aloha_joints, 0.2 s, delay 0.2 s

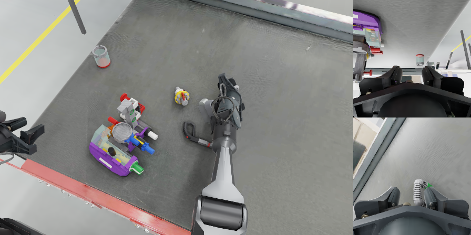R joints 11 137 -111 -36 11 -86, 660 -200 79, 87 3 -49, -38 -58 -72, 40. L joints 4 51 -34 -6 23 6, 285 273 173, 81 -4 -58, 4 100 -1, 35. Camera 131 -195 760, 46 17 -87, 35 -94 0
[0.078, 0.898, -0.596, -0.096, 0.400, 0.103, 0.41, 0.190, 2.383, -1.934, -0.635, 0.192, -1.493, 0.47]

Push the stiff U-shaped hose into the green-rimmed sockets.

[0.078, 0.898, -0.596, -0.096, 0.400, 0.103, 0.42, 0.186, 2.454, -2.032, -0.526, 0.237, -1.604, 0.48]
